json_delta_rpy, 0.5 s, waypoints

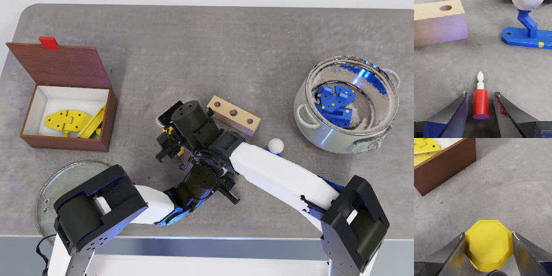R 362 85 134, 51 49 -70, 70 -71 2, 44. L 311 -63 11, 63 -59 -51, -69 -72 -3, 26. Camera 2 1 882, 41 0 -91, 1 -100 1

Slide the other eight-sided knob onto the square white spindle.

{"right": {"position": {"x": 0.9, "y": 0.0, "z": -5.5}, "rotation": {"roll": 0.1, "pitch": 0.0, "yaw": 0.1}, "grip": 0.00}, "left": {"position": {"x": 0.1, "y": 0.1, "z": 0.2}, "rotation": {"roll": -0.1, "pitch": -0.1, "yaw": -0.1}}}
